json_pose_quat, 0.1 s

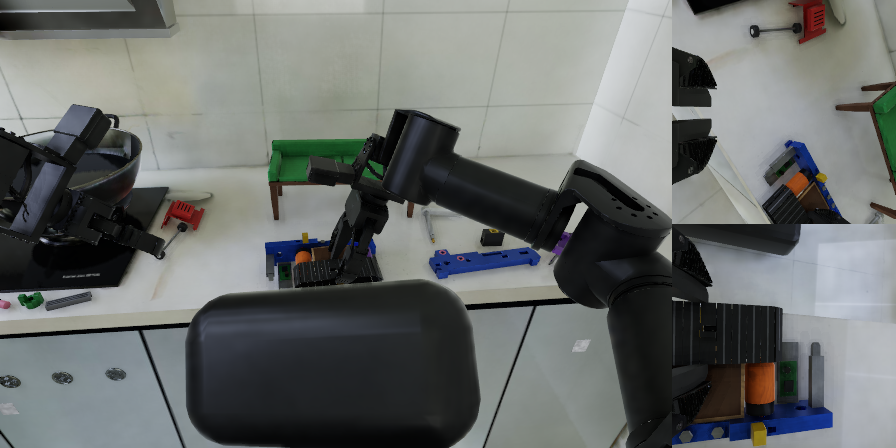R 548 -30 50, -3 39 -92, 100 6 -1, 56. L 483 273 174, 55 -31 -77, -50 -87 -1, 11. Camera -67 20 562, 83 -7 -55, -8 -100 0
{"right": {"position": [0.548, -0.030, 0.050], "rotation": [0.149, -0.672, -0.712, -0.136], "gripper": 0.056}, "left": {"position": [0.483, 0.273, 0.174], "rotation": [0.085, 0.909, -0.244, 0.327], "gripper": 0.011}}

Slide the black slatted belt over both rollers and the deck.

{"right": {"position": [0.554, -0.033, 0.050], "rotation": [0.140, -0.672, -0.714, -0.138], "gripper": 0.015}, "left": {"position": [0.483, 0.273, 0.173], "rotation": [0.085, 0.909, -0.245, 0.328], "gripper": 0.012}}
